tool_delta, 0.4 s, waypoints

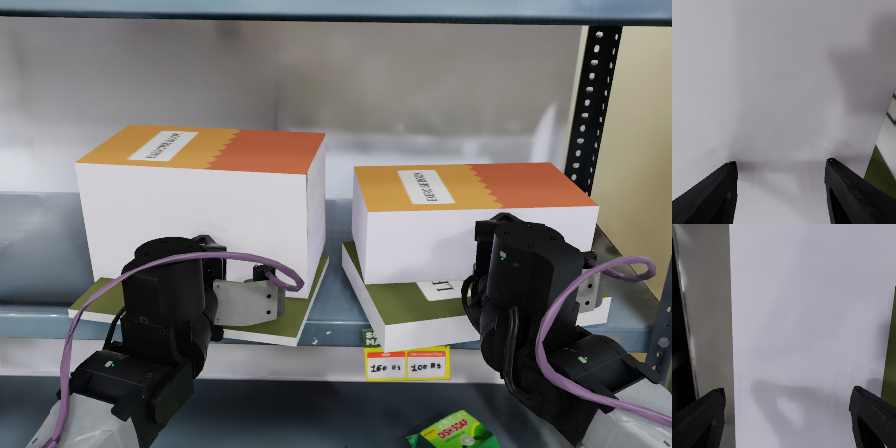R 191 331 663, 17 -2 99, 4 100 1, 63. L -150 363 684, -4 0 100, -5 100 -1, 44. Camera 802, 1 42 91, 100 -1 0

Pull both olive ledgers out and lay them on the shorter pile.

R483486516504486503501 L500479506507503496501
